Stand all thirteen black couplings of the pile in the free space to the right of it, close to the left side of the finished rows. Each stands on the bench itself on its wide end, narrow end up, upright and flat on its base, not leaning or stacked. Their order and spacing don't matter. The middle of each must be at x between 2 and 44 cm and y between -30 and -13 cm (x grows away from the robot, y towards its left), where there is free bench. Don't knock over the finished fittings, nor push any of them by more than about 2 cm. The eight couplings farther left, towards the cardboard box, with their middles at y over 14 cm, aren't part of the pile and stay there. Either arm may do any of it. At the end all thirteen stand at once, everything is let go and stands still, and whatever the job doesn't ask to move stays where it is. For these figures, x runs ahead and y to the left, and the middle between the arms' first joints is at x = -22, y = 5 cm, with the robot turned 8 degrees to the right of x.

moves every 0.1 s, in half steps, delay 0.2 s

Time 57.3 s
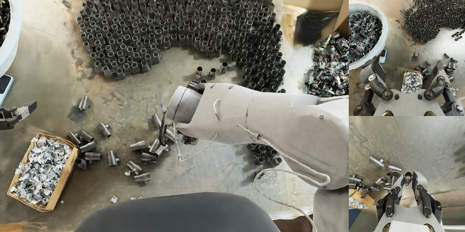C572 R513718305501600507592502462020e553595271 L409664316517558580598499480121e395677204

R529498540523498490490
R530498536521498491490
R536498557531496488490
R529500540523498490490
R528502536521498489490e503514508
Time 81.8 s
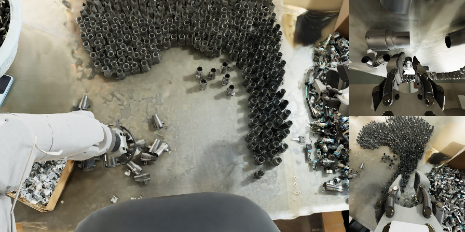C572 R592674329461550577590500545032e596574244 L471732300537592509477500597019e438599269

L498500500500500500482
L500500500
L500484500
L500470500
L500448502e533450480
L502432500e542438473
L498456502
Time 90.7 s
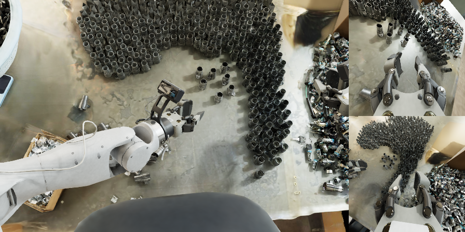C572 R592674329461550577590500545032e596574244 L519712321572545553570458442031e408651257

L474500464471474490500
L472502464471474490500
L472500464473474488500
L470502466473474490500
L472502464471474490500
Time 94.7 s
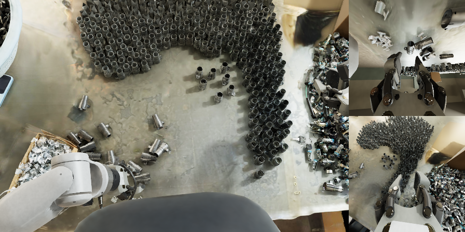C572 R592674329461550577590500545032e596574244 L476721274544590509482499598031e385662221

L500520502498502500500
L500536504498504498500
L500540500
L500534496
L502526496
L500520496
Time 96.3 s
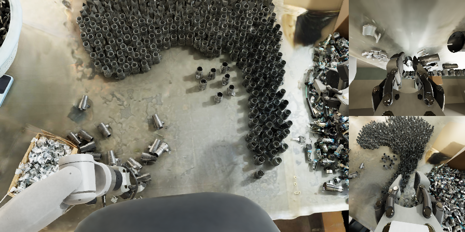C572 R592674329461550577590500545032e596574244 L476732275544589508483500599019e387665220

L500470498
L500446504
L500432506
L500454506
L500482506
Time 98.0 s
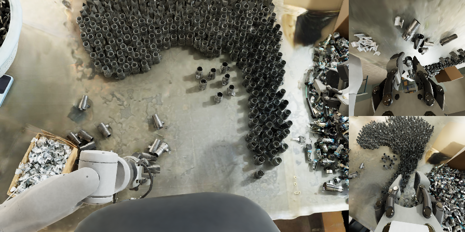C572 R592674329461550577590500545032e596574244 L484718281531593519511476597019e395666232

L544498533523528518490
L544498531523526518490
L544500529523528518490e540474557
L542500531523528518490e536462561
L540498535525528520490
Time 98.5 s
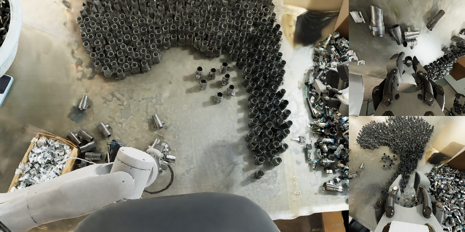C572 R592674329461550577590500545032e596574244 L495717290523592532538461584019e405665245

L542500533525528518490
L544500531523526518490e545466545
L542502529523526518490e547456549
L542498535525528520490
L540500533525528520490
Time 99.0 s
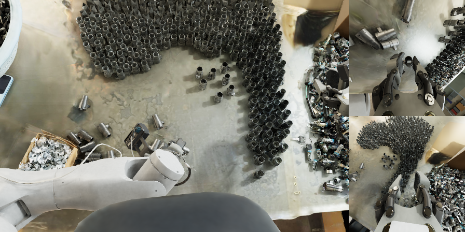C572 R592674329461550577590500545032e596574244 L505717298518587546563454563019e416658257

L542500531525528518490e550458535
L542502531523526518490e552450538
L540498537525528520490
L540498535525528520490
L540500531525526520490
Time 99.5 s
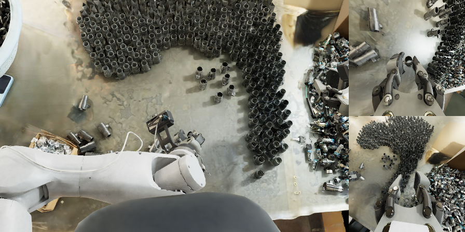C572 R592674329461550577590500545032e596574244 L516717306518578560582455535019e428648266

L540500531523526520490e563448522
L540500531523526520490e565442520
L537494539527528520490
L540498535525528520490
L540500533525526520490
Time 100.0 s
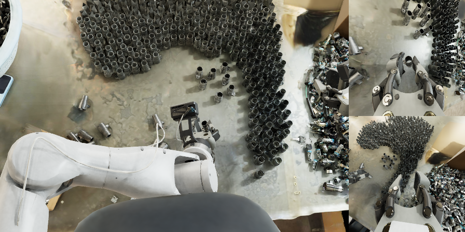C572 R592674329461550577590500545032e596574244 L526717314522567571594465505019e442639271

L542500533525526520490e562470498
L542500533525526518490e560472496
L540496535527528520490
L538500535525528520490
L540498535525526520490
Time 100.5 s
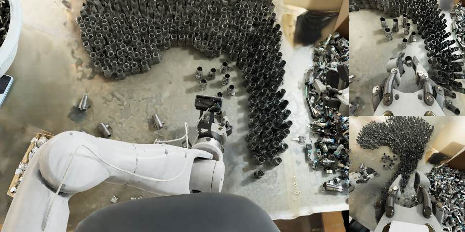C572 R592674329461550577590500545032e596574244 L537717322530555578595483476019e456633270

L540502535525526520490
L542508531525528518490e531524486
L532522528521522515490e519542485
L523538520515516513490
L517534509508508507490
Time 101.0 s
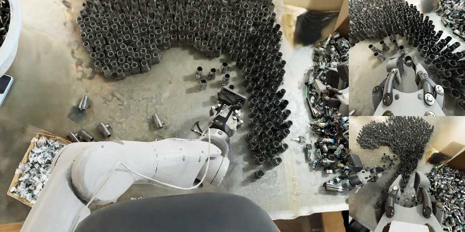C572 R592674329461550577590500545032e596574244 L547717331541544580587506452019e466634267

L510524507
L506516502e490532495
L502512498e484530499
L496510500498498498514
L498504500498500500513
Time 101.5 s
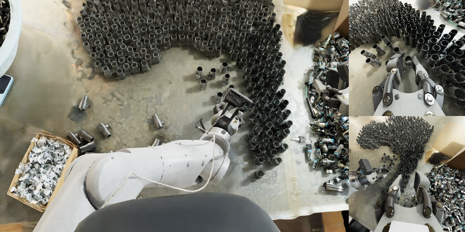C572 R592674329461550577590500545032e596574244 L551723333544541580584512447019e469641265

L496486494500500500511
L493470489
L491446483e458472523
L489428479e448462527
L495450488
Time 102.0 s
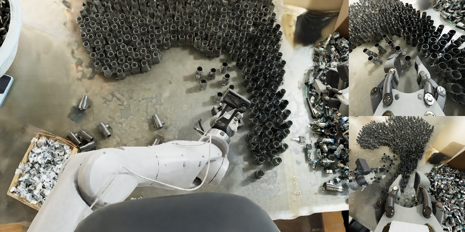C572 R592674329461550577590500545032e596574244 L549720331543541580584512448030e465641266

L500482494
L500500500
hold
hold
hold
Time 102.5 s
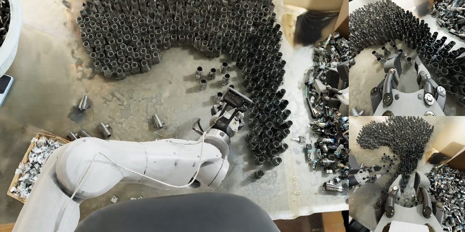C572 R592674329461550577590500545032e596574244 L548713329544541580585512448030e459636269

hold
L481500489490494497500
L461500479482488497500
L444498474476482494500
L438498470472478492500
L434498467468476492500
L434498465468476492500
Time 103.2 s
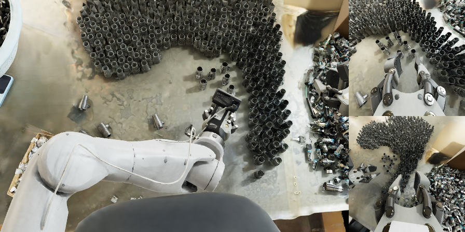C572 R592674329461550577590500545032e596574244 L540713324537551578590503456030e452635271

L436498466471478490500
L436500466471478490500e444482502
L434500467468476492500e448476500
L434494471470478494500
L434496469470478492500
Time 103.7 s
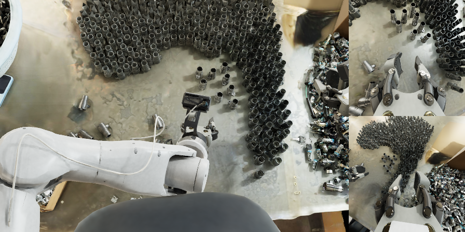C572 R592674329461550577590500545032e596574244 L523714315526569567596486477030e436633271

L434500467470476492500
L434504465470476492500e447482490
L436502468470478492500e449470489
L432500471472478494500
L432502469470476494500
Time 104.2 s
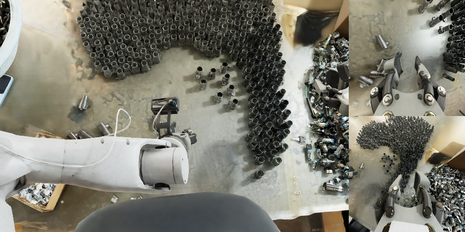C572 R592674329461550577590500545032e596574244 L507714306519584550597477503030e421631269

L434504467470476492500
L434504467470476492500e449464479
L434508465470476492500e455456479
L430506471472478494500
L436510474470478494500
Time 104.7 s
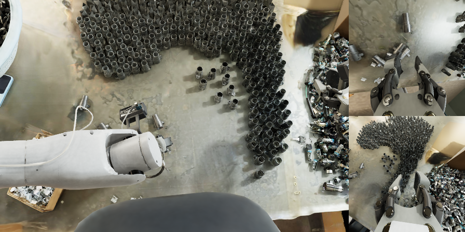C572 R592674329461550577590500545032e596574244 L491715298517594529592474530030e408626264

L445510476470476494500
L467506490484484497500e490468493
L474506492482486497500e500462500
L471506488474484496500
L476506496484486499500
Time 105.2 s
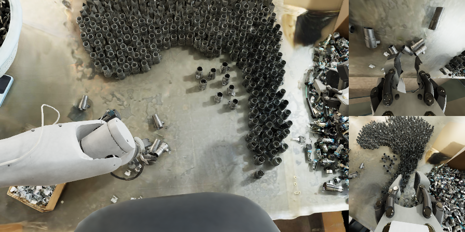C572 R592674329461550577590500545032e596574244 L479717291519598510584478550030e400621260

L480506497484484497500
L481508489478482495500e508474503
L480508495482486497500e514464507
L480506499484488499500
L486506497482486497500
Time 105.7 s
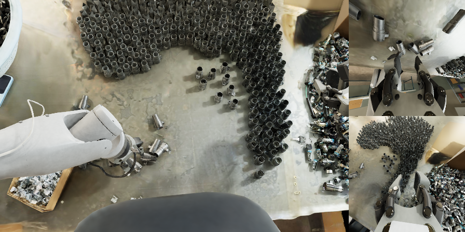C572 R592674329461550577590500545032e596574244 L475719289524597495575485565030e400617259

L486508495482486497500e512486507
L490506495488490499500e517476509
L488506499488490499500
L490506497482488497500
L490508497486488499500e517488509
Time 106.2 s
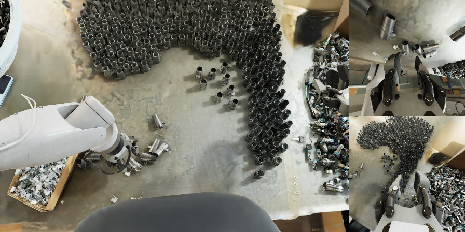C572 R592674329461550577590500545032e596574244 L472720288527595484567493573030e403612261

L494506500492492499500e521478509
L492504499494496500500
L494502502
Le508494503
Le508494503
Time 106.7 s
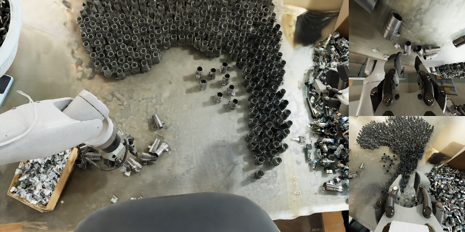C572 R592674329461550577590500545032e596574244 L471721287531592477562499578030e406611262

hold
hold
hold
L500520504500512502500
L500538506502524504500
L502544502500516502500
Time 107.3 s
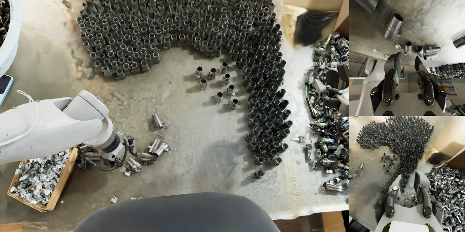C572 R592674329461550577590500545032e596574244 L471721288530592477563499578030e407610263

L502542500e535512518
L500536498e531502514
L496526498
L498514500
L498510498
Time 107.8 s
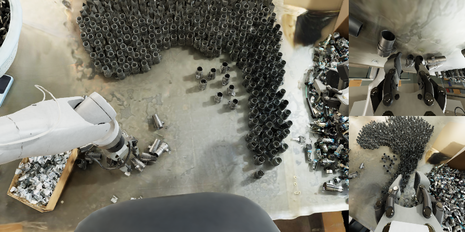C572 R592674329461550577590500545032e596574244 L471731288527593474569499572030e414614267

L500506498500502500470
L500502498500502500470e512492505
L500500498500500500482e512490503
L496500500500500502482
L498500500500500502482
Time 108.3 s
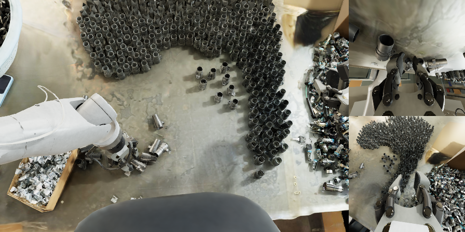C572 R592674329461550577590500545032e596574244 L471732288528593474570499572019e415614267

L500484500
L500470500
L500446502
L502432502
L504454504
